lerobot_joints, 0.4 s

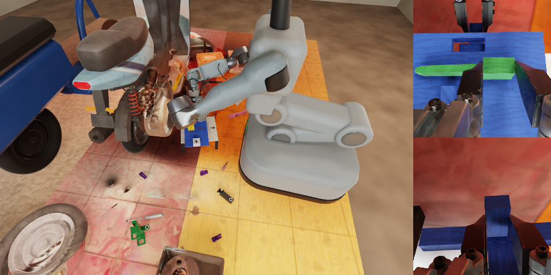R joints -37 62 -9 58 155 -15 72, 413 -164 61, -15 45 -88, -94 -33 -1, 18. L joints -3 -66 94 -91 -70 10 -12, 368 -107 139, 22 -61 -76, -94 -33 0, 25. Camera 63 880 1126, 16 -63 -76, -97 -25 0
{"right_j1.pos": -36.9, "right_j2.pos": 61.9, "right_j3.pos": -8.9, "right_j4.pos": 58.4, "right_j5.pos": 155.3, "right_j6.pos": -14.6, "right_j7.pos": 72.1, "right_grip.pos": 18, "left_j1.pos": -2.5, "left_j2.pos": -66.1, "left_j3.pos": 93.5, "left_j4.pos": -91.5, "left_j5.pos": -70.1, "left_j6.pos": 9.9, "left_j7.pos": -12.4, "left_grip.pos": 25}

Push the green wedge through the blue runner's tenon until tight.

{"right_j1.pos": -37.0, "right_j2.pos": 64.9, "right_j3.pos": -2.9, "right_j4.pos": 52.9, "right_j5.pos": 154.4, "right_j6.pos": -20.3, "right_j7.pos": 75.0, "right_grip.pos": 0, "left_j1.pos": -2.5, "left_j2.pos": -66.1, "left_j3.pos": 93.5, "left_j4.pos": -91.5, "left_j5.pos": -70.1, "left_j6.pos": 9.9, "left_j7.pos": -12.4, "left_grip.pos": 0}
